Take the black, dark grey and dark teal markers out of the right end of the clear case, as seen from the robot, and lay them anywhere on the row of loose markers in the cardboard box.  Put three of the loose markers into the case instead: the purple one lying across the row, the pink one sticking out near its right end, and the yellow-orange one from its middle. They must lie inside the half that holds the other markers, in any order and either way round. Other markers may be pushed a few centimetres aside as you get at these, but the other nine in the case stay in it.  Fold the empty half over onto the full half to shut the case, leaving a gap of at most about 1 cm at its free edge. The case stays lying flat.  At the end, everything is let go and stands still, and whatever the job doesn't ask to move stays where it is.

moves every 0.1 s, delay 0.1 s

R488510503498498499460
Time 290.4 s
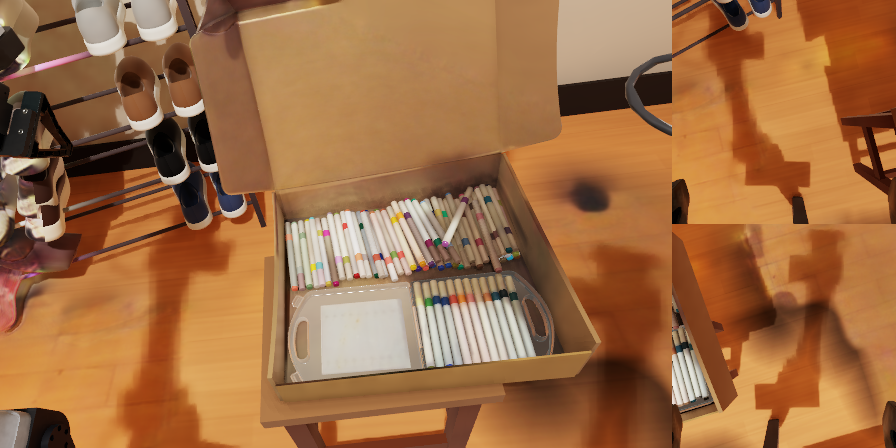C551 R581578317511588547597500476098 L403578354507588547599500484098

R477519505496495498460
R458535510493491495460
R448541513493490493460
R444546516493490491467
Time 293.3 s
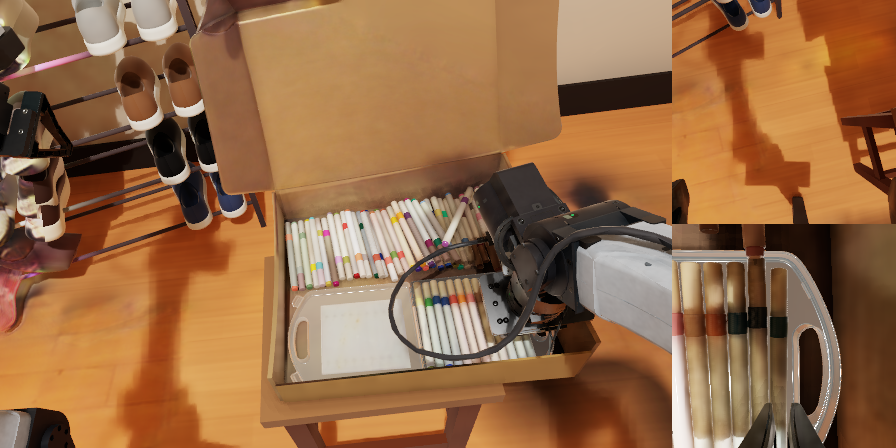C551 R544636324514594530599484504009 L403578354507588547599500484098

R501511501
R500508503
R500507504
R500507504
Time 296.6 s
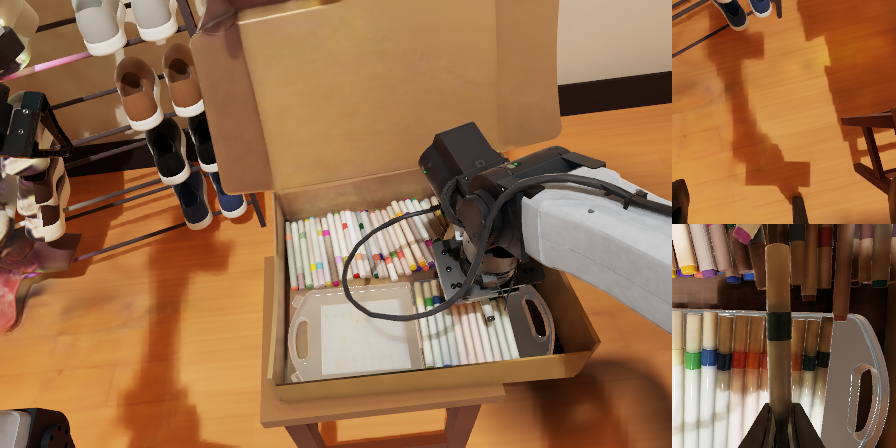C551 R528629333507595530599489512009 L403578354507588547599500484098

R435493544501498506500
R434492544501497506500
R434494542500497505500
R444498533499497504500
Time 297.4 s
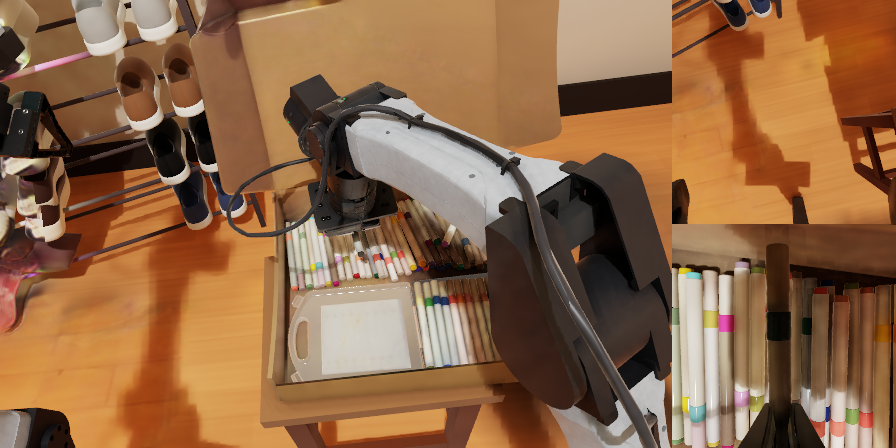C551 R491632359494596529598500520009 L403578354507588547599500484098

R494529501
R495521501
R495513502
R494504503
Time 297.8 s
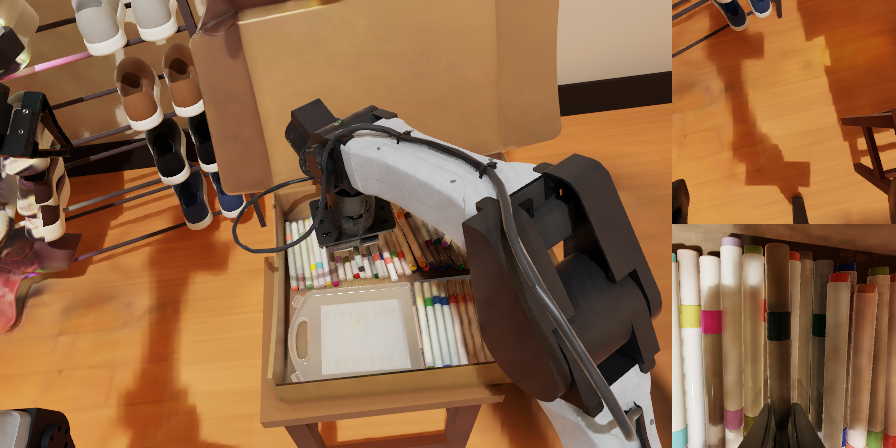C551 R491639358495596527598499520009 L403578354507588547599500484098

R495501502
R496501500502501500514
R496502499501501500509
R497501499
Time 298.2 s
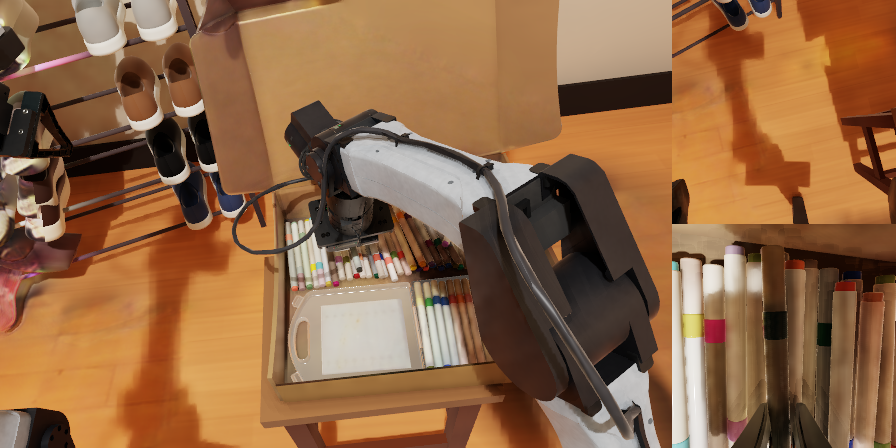C551 R490639359494596528598500520021 L403578354507588547599500484098

hold
hold
R502500501
R502500501
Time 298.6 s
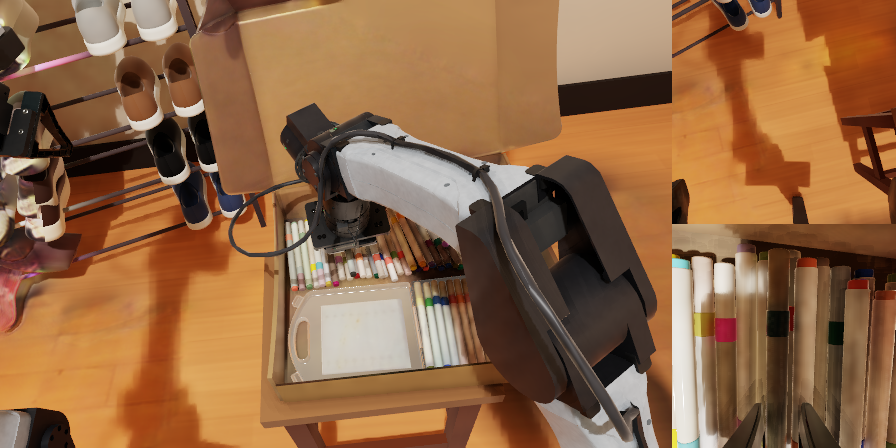C551 R489639359494596528598500519019 L403578354507588547599500484098

R503487498
R503474496
R515467486500501499500
R527460478501503499500
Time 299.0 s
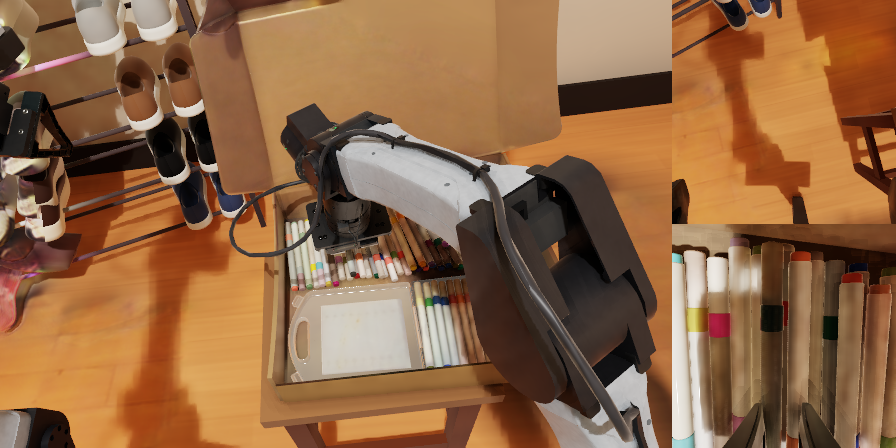C551 R490639358495596528598499519019 L403578354507588547599500484098

R547464466502505499500
R561469460502507499500
R569478461503508499500
R569483467505509500500
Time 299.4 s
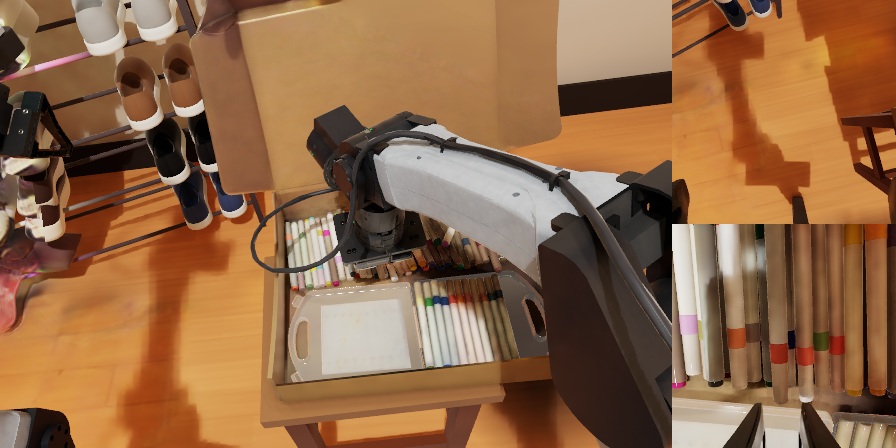C551 R504633345499597525599497515019 L403578354507588547599500484098

R566486468506508500500
R564486468506507500500
R557486472506506499500
R551488475505505499500
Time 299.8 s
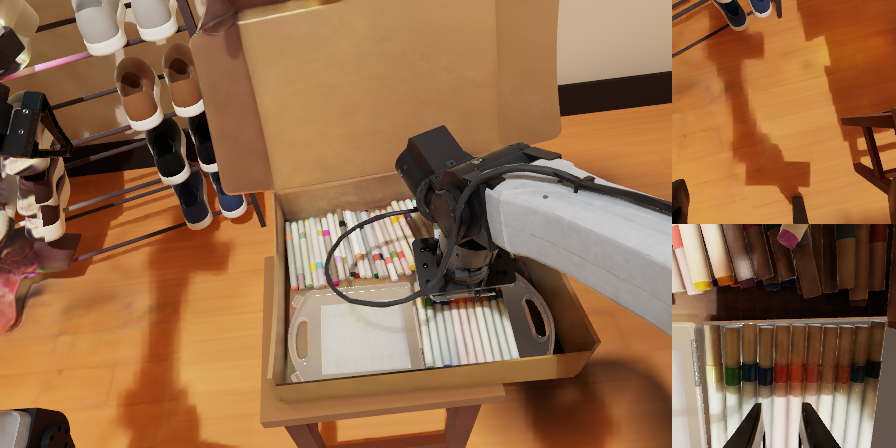C551 R529631330504596526600495502019 L403578354507588547599500484098

R537498482504502499500
R527507487503500500500
R515516495503498500500
R506520501503498501500
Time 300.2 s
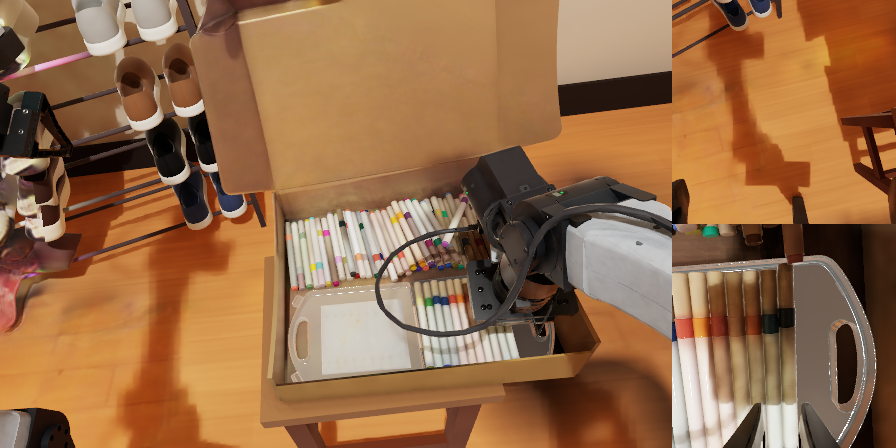C551 R539634324507596526600493499019 L403578354507588547599500484098

R501510506504498501495
R499501508505498502495
R499496508504499502493
R500497505503499501495
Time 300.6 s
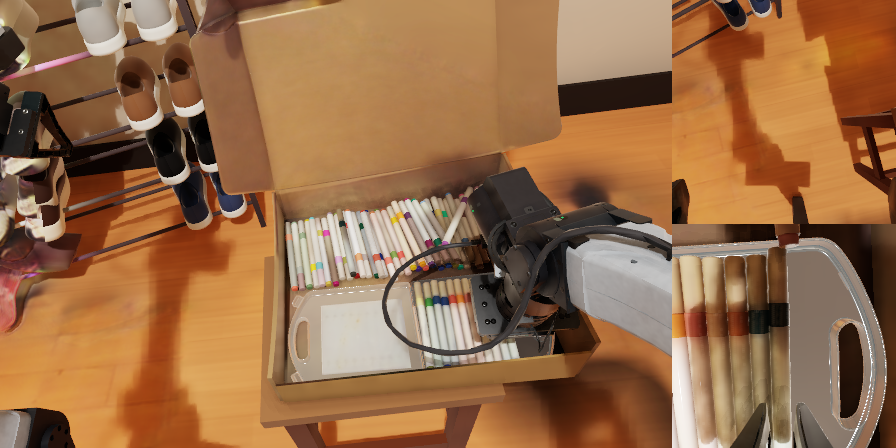C551 R539638325506596528600494500012 L403578354507588547599500484098

R501497502
R501498501
R501498501
R501497501
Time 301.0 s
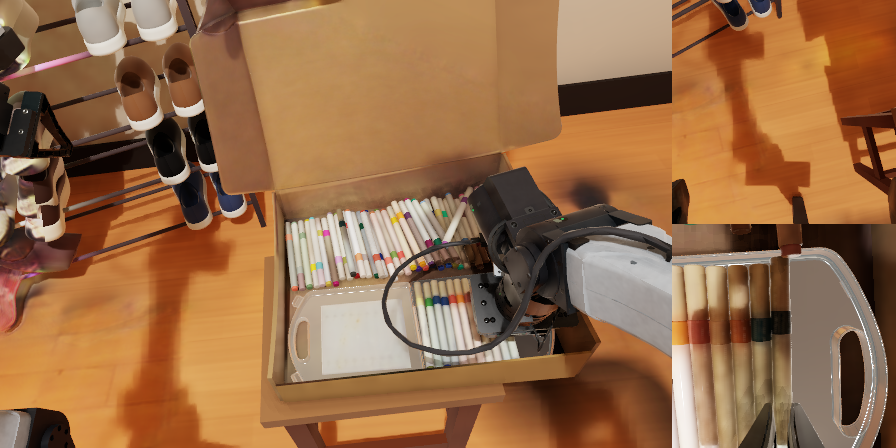C551 R539638325506595529600494500009 L403578354507588547599500484098

R500497501
R499497500
R499497500
R499498500
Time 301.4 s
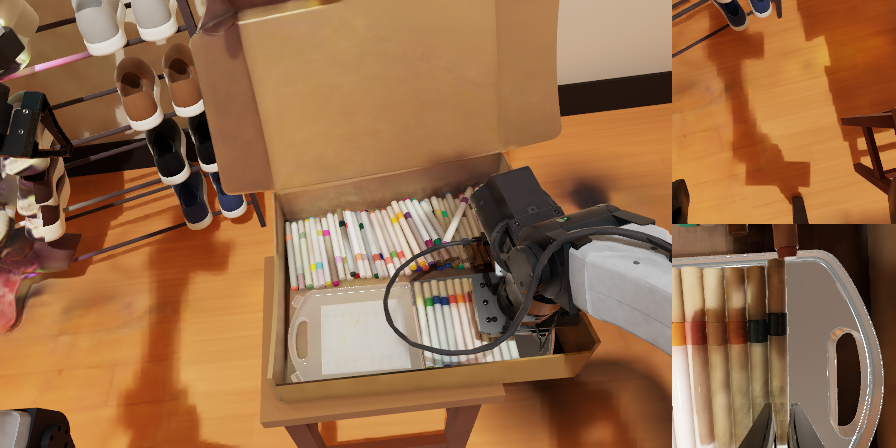C551 R540638325506595530600494500009 L403578354507588547599500484098

hold
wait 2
R500504500
R500508501
R500510501
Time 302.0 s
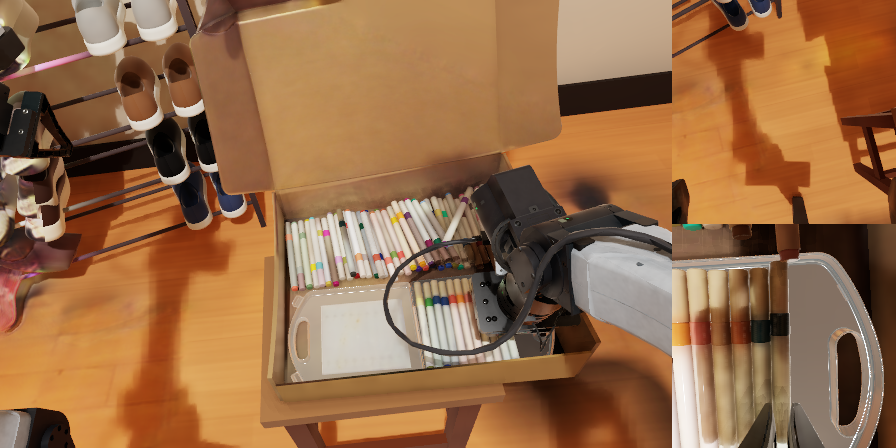C551 R540638325505595530600494500009 L403578354507588547599500484098

R500511501
R501512501
R502512501
R503513501
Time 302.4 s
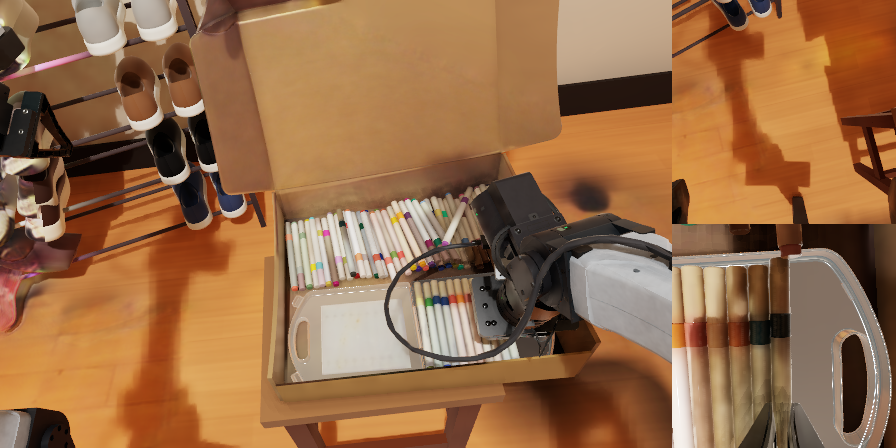C551 R540640325505595531600495500009 L403578354507588547599500484098

R503513501
R502511501
R501508501
R501508500498500500506
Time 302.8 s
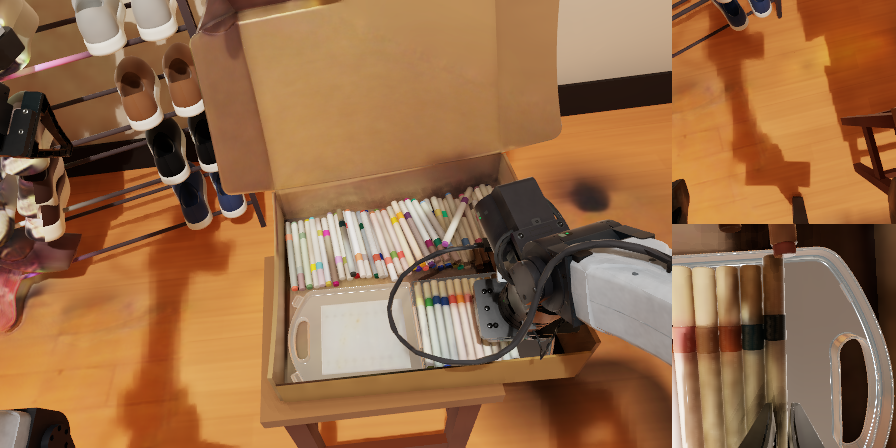C551 R540641325505595532600495500009 L403578354507588547599500484098

R501508499497500499506
R500508499
R500508499
R500507498
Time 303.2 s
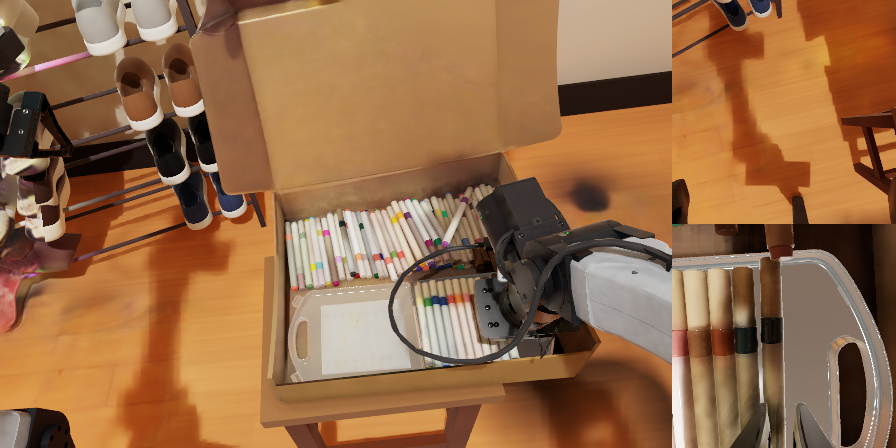C551 R541641326505595532600495500014 L403578354507588547599500484098

R499506498
hold
hold
hold
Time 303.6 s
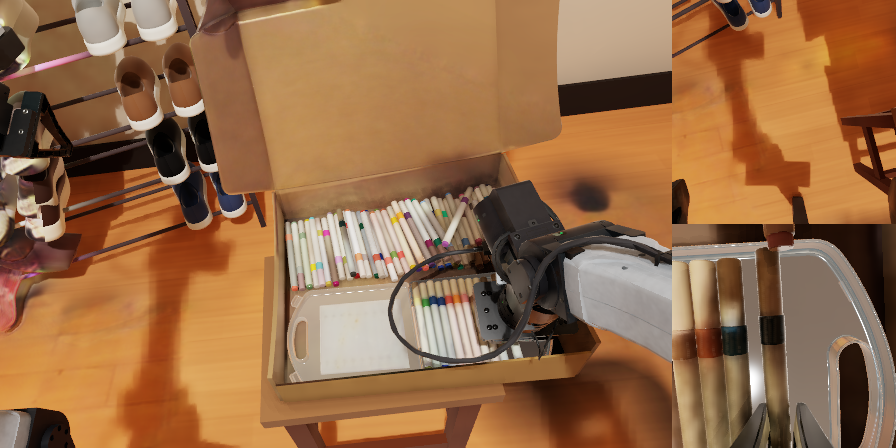C551 R541643325506595529600494500014 L403578354507588547599500484098

hold
R500499500500500500495
R500499500500500501495
R501499500500500500495
R501499500500500500495
R500499500500500500495
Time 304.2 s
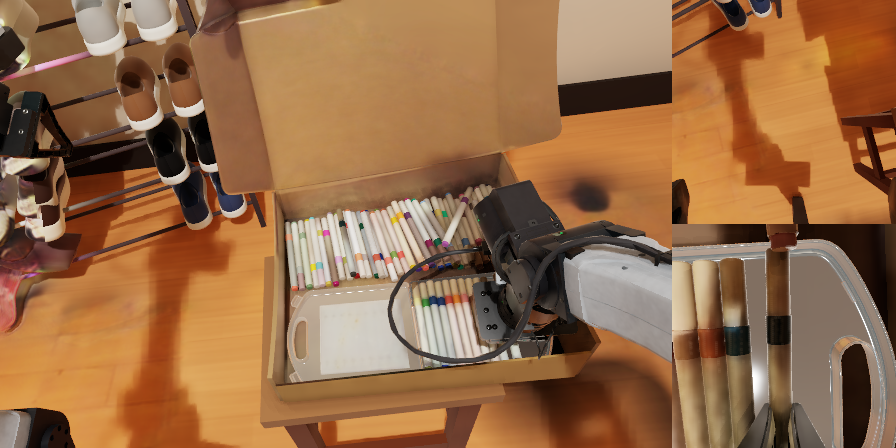C551 R541643325505595529600495500009 L403578354507588547599500484098

R500499500500500500495
R500499500500500500506
hold
R500499494
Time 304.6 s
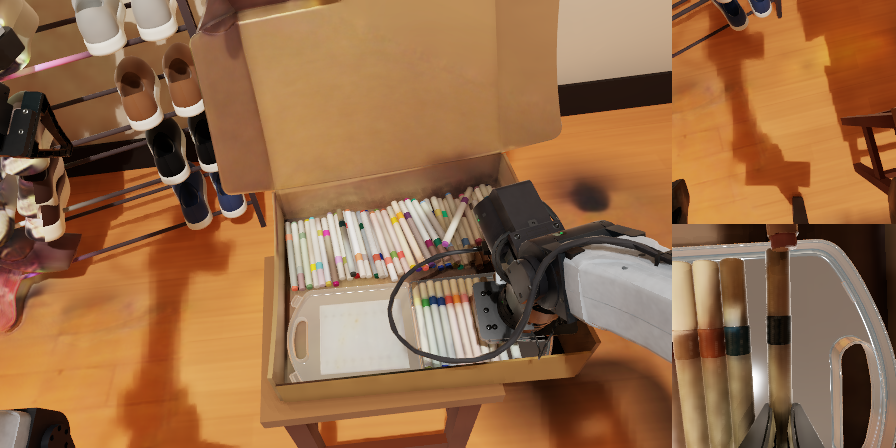C551 R541643325505595529600495500009 L403578354507588547599500484098

R500499489
R501498489
R501497490
R500485494
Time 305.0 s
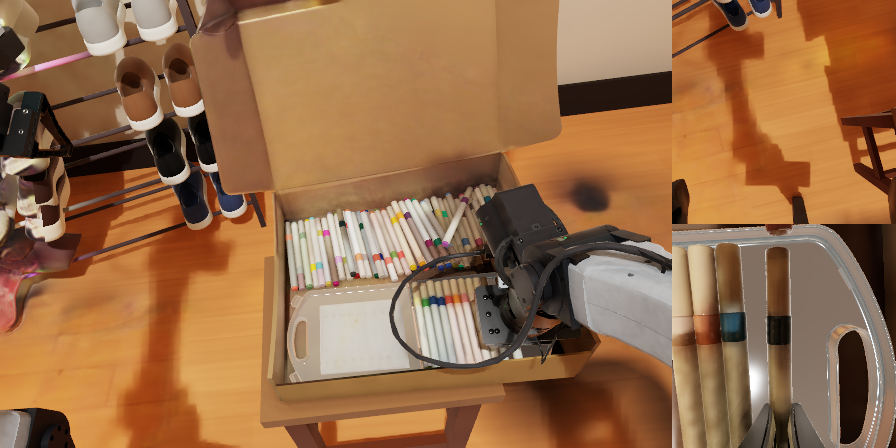C551 R541643324505596529600494500009 L403578354507588547599500484098

R499472495
R495457500
R491446506
R475459518502498501500
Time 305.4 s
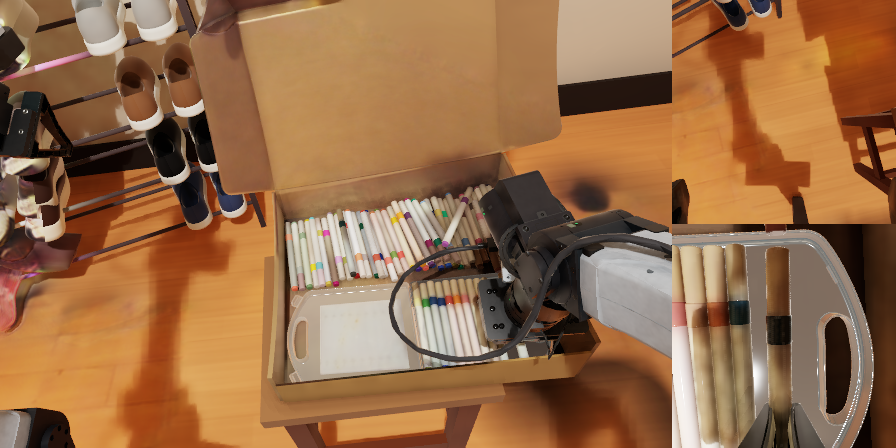C551 R540636323505596529600494501009 L403578354507588547599500484098

R462477526500496501500
R451495535498494501500
R447503542497494500500
R445501546499495501500
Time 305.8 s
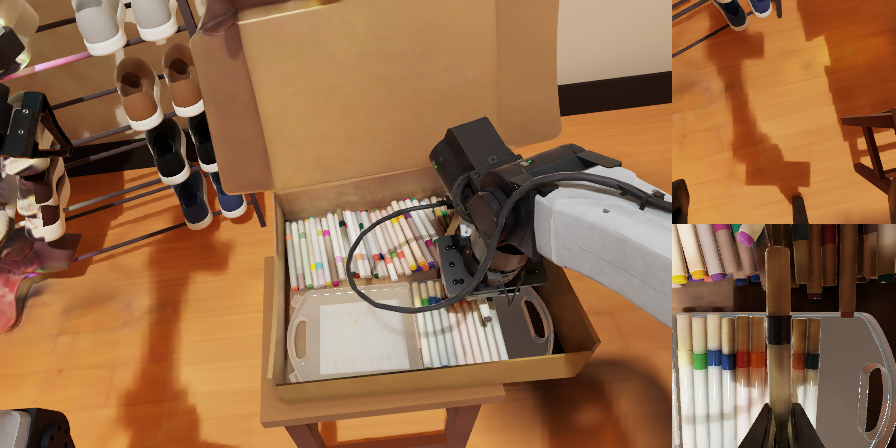C551 R528628333502595530600496508009 L403578354507588547599500484098

R443496549501495502500
R443496547501495503500
R444498545500495503500
R454503535499496502500
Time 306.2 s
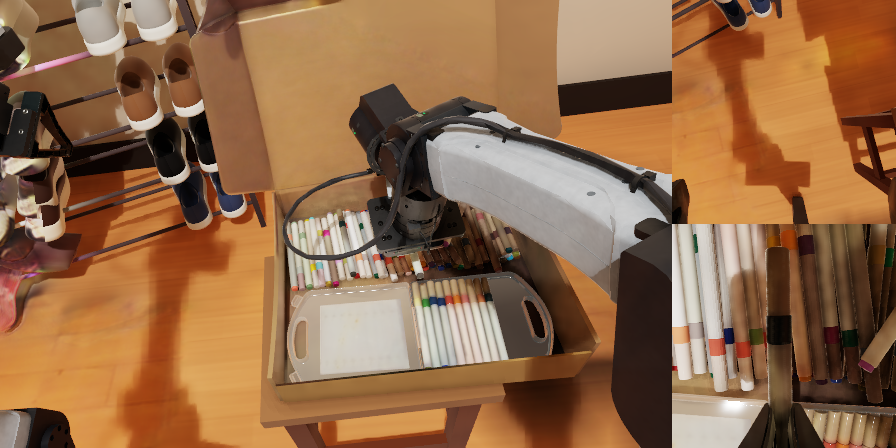C551 R509628350498595530599497515009 L403578354507588547599500484098

R464507526498496501500
R479517512497498500500
R487524506
R493530501
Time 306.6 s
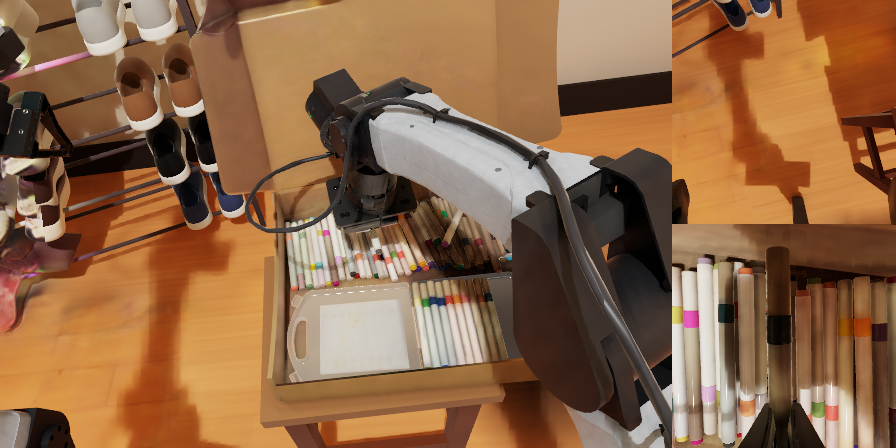C551 R498631359495596529598499519009 L403578354507588547599500484098

R494533502
R494526501
R494517503
R493508504
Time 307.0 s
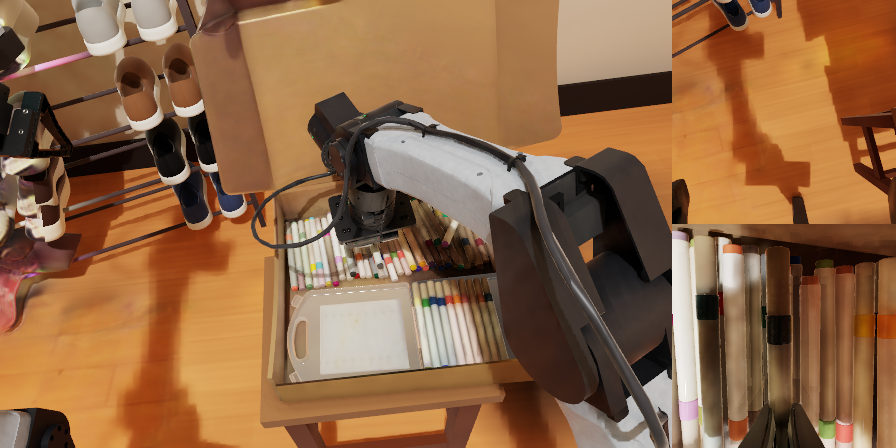C551 R498638359497596527598498519009 L403578354507588547599500484098

R493505504502500502500
R494505502502500501514
R495506501501500501509
R496505500
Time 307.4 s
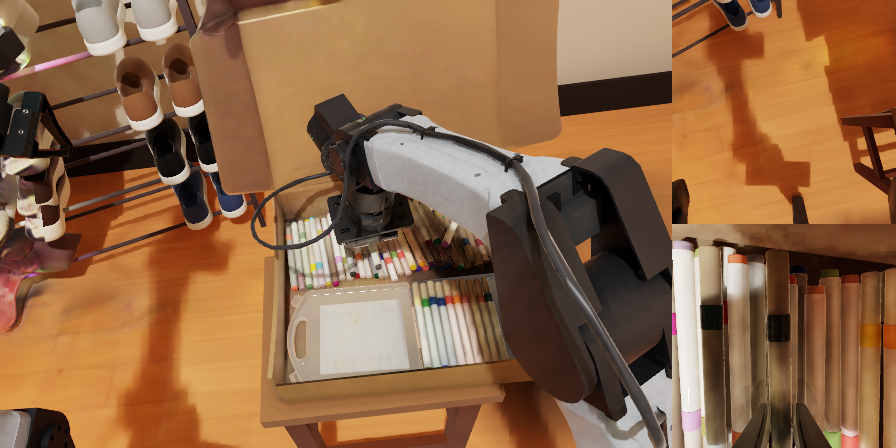C551 R497638359495596529598499520017 L403578354507588547599500484098

R497503501
R499503501
R500503500
hold
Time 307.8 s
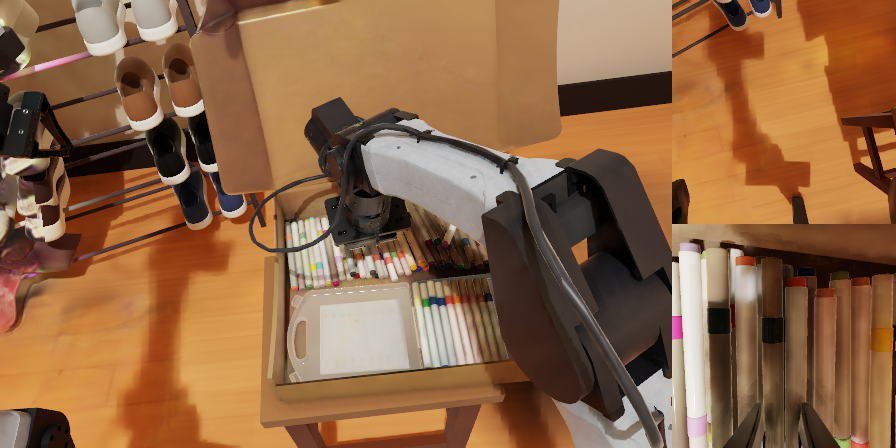C551 R496639360495596529598499519019 L403578354507588547599500484098

R501487496
R502472493
R516466481500502500500
R529460470501503501500
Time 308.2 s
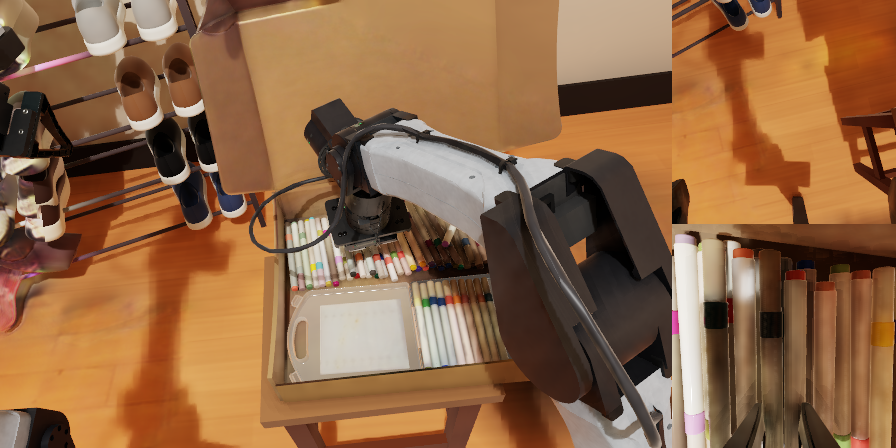C551 R496639359496596528598499519019 L403578354507588547599500484098

R548464456502505501500
R559469451503507501500
R566477453504509502500
R566482456505509502500
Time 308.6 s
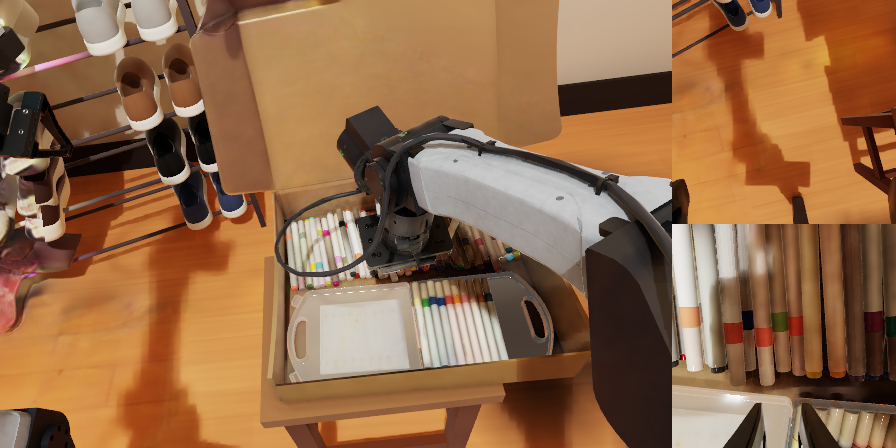C551 R513633340499597525599498514019 L403578354507588547599500484098

R559485460505508502500
R553485463505507502500
R539494474505504502500
R528503481504501501500
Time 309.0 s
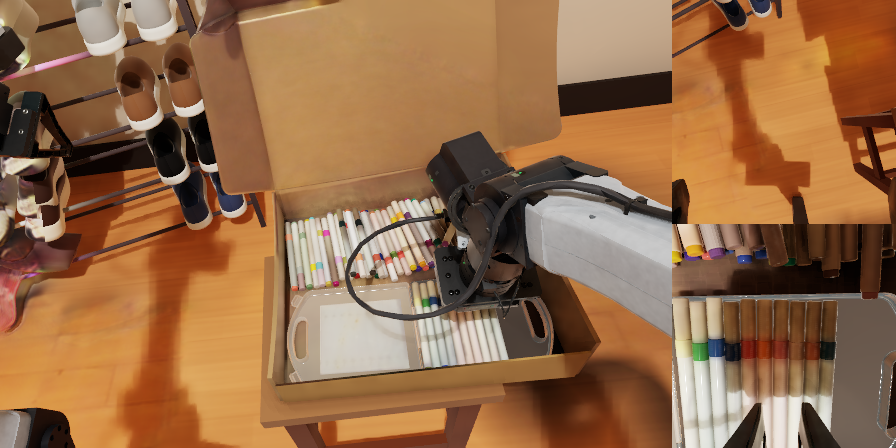C551 R532631327500596527600499503019 L403578354507588547599500484098

R515515491504499501500
R507520499504498501500
R502510505505499501495
R501499509506499501495
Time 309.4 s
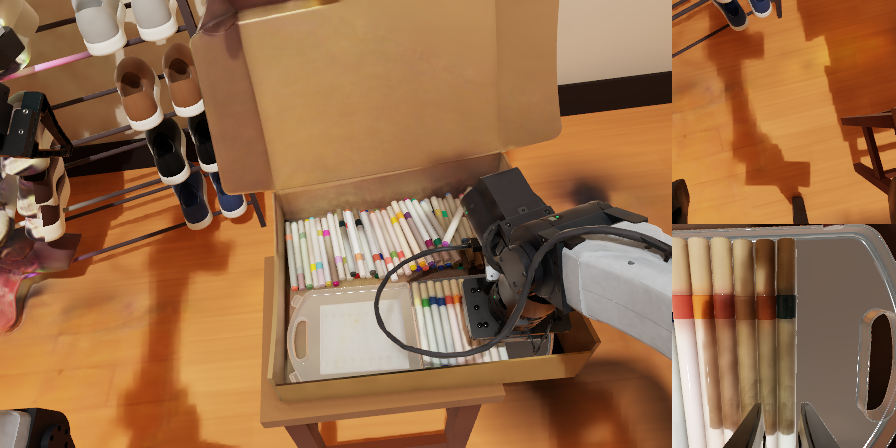C551 R536638322501597525600499503018 L403578354507588547599500484098

R501494510505499501493
R502494506503499500495
R502495503
R503495503
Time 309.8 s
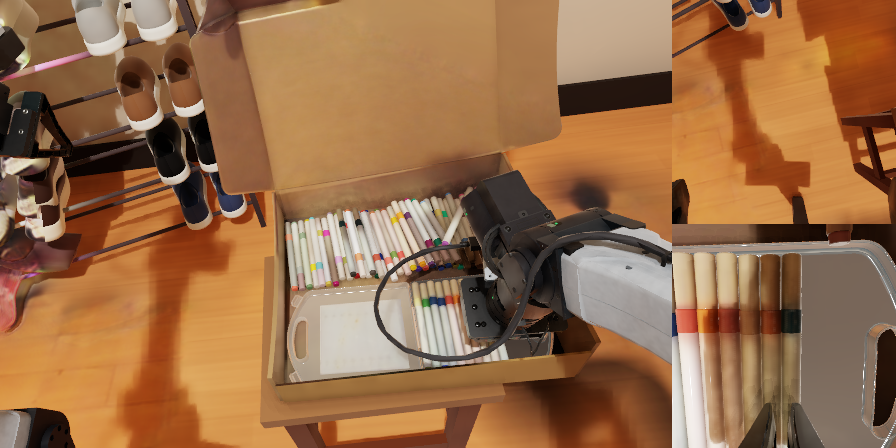C551 R535638324500596528600499503009 L403578354507588547599500484098

R503496502
R502496502
R501496502
R500496502
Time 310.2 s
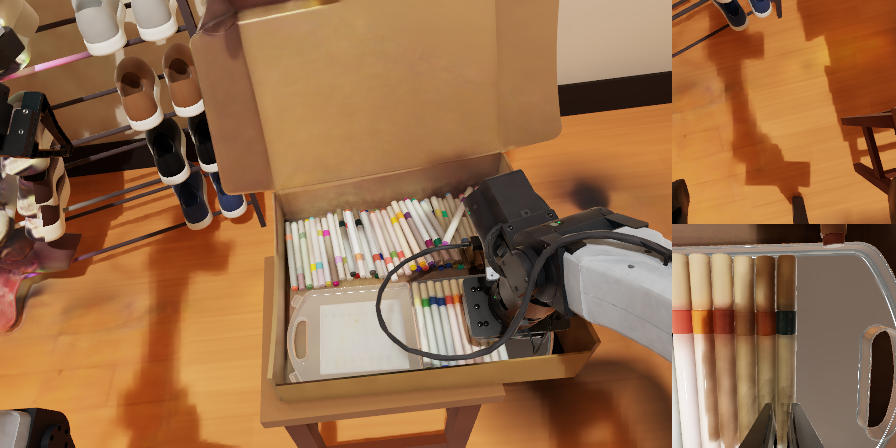C551 R536638324500596528600499504009 L403578354507588547599500484098

R500496502
R500496502
R500496502
R500496502
R500497501
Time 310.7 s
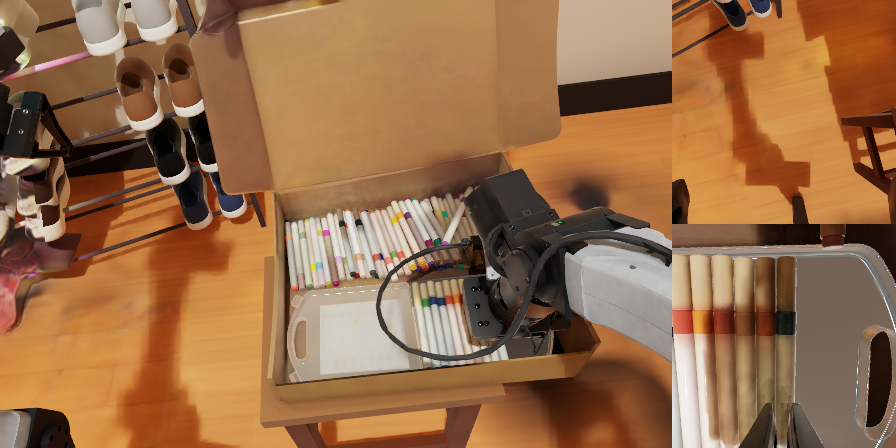C551 R536638324500596529600499504009 L403578354507588547599500484098

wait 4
R501504500
R502508500
R502511500
R501514499
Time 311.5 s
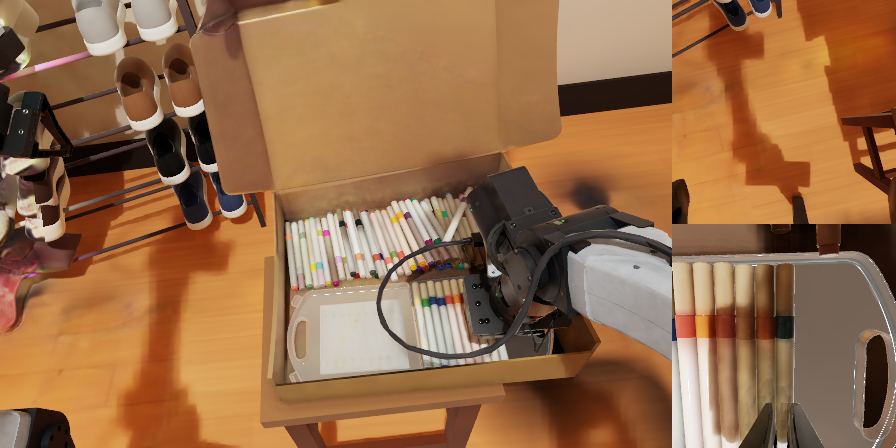C551 R536637325499595530600500503009 L403578354507588547599500484098

R502517497
R503519496
R504519496
R503519496
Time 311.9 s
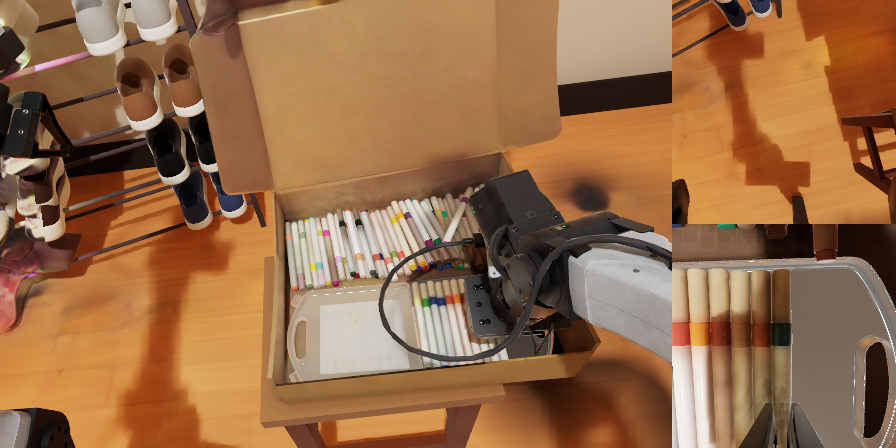C551 R536639325499595531600500503009 L403578354507588547599500484098

R502517495
R501516495
R501514495497500500506
R501514495497500500506
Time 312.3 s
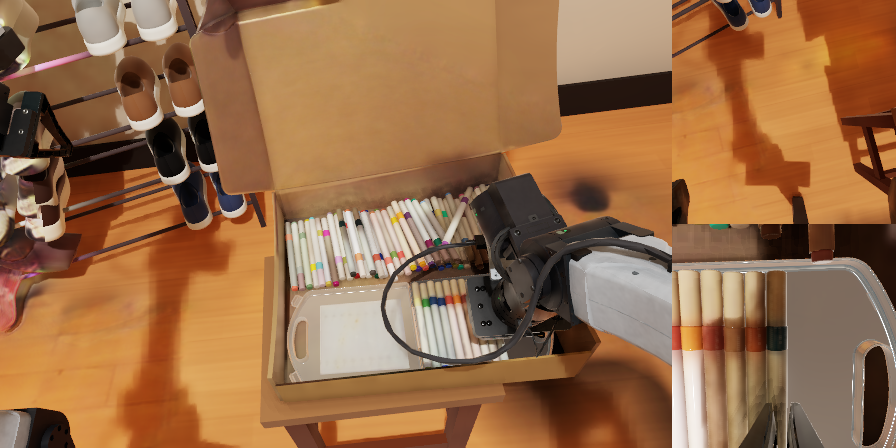C551 R537640326499595532600500503010 L403578354507588547599500484098

R501514494497500500500
R500514494497499500500
R500512494497499500500
R500507496
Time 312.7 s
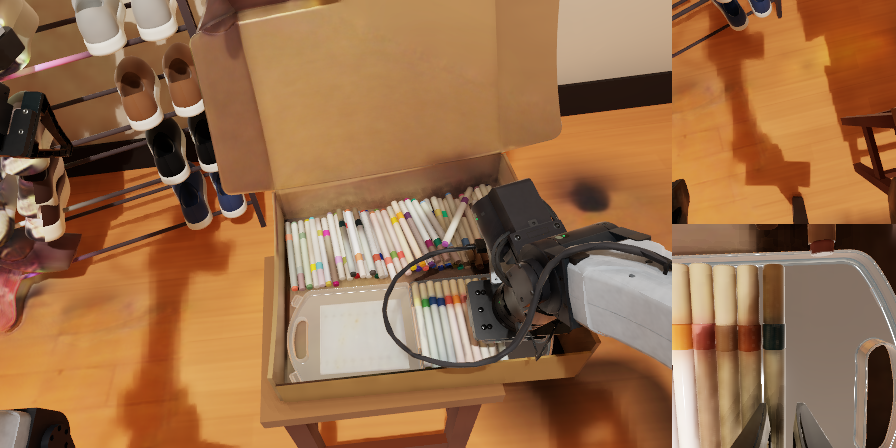C551 R537641325499595532600500503014 L403578354507588547599500484098

R500507496
R500506496
hold
hold
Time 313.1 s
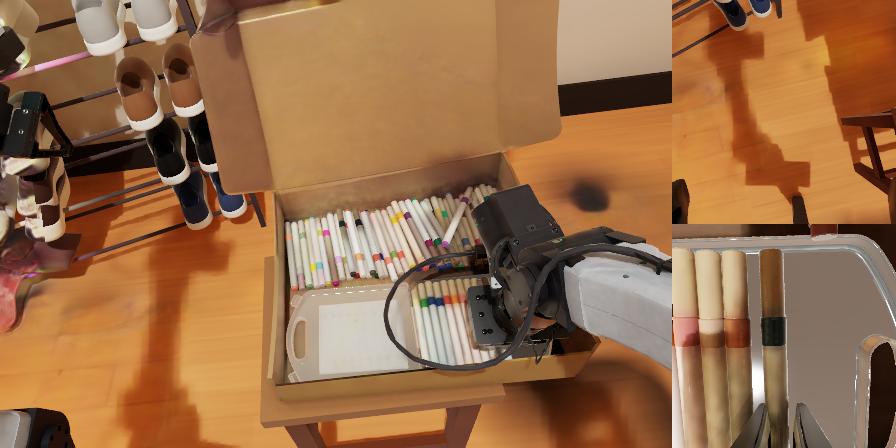C551 R538643324500595530600499503014 L403578354507588547599500484098

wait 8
R499499500500500500495
R499499500500500500495
R500499500500500500495
R502499500500501499495
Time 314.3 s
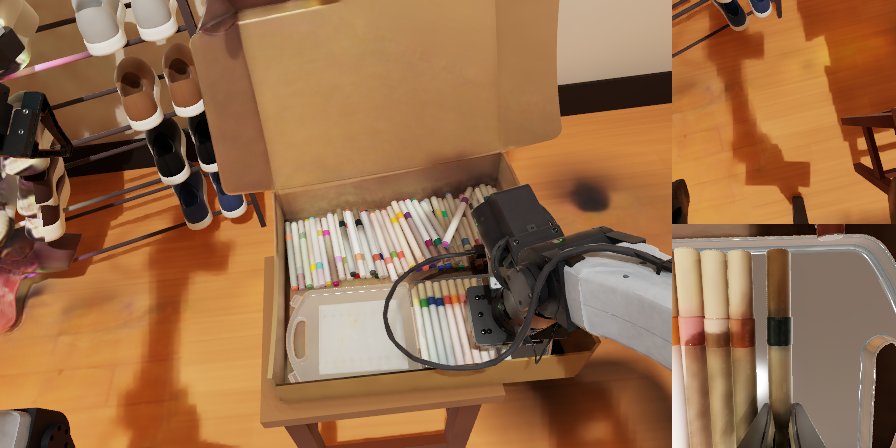C551 R537643324499595530600500504010 L403578354507588547599500484098

R502499500500501499495
R501499500500501499495
R501485498500501500506
R502470495
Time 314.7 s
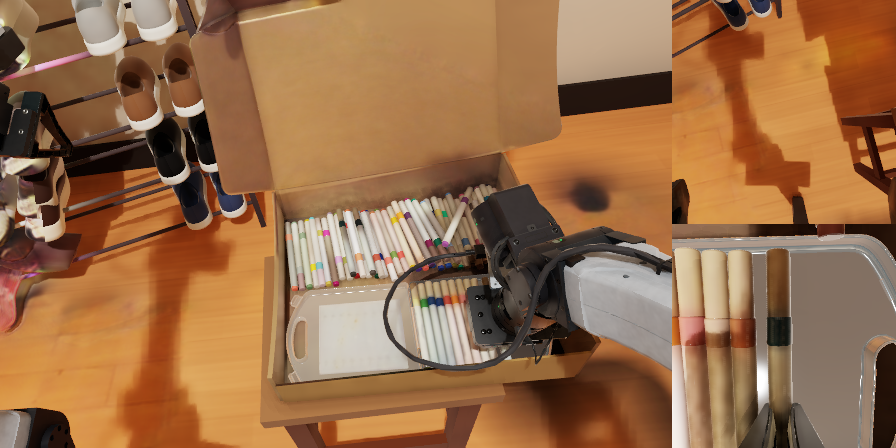C551 R537643324499596530600500504009 L403578354507588547599500484098

R497454498
R491443504
R473457522502498500500
R459477534500495499500
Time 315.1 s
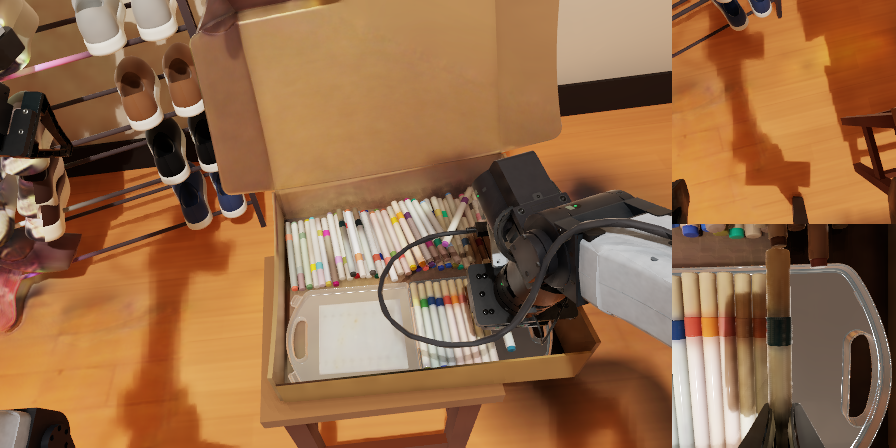C551 R535631326498595531600501504009 L403578354507588547599500484098

R449496545498494498500
R447504551497494498500
R447500556500495498500
R446494559502495499500
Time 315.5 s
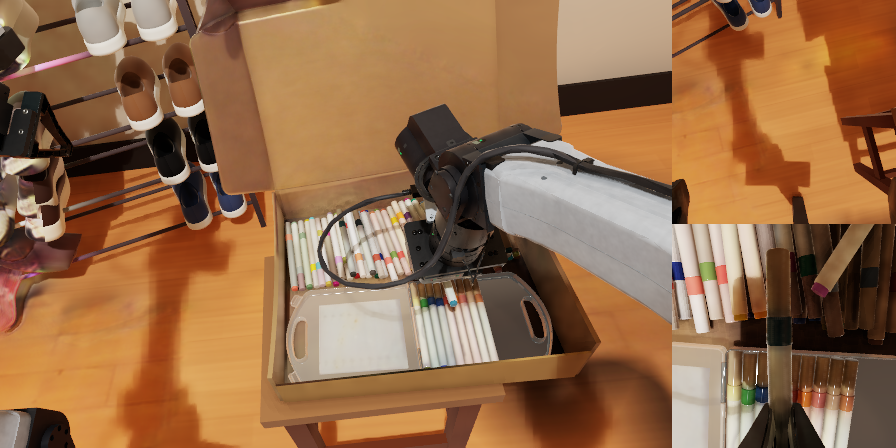C551 R516629343496596527599501514009 L403578354507588547599500484098

R453495550502496499500
R461500540501496499500
R477513523
R487523513
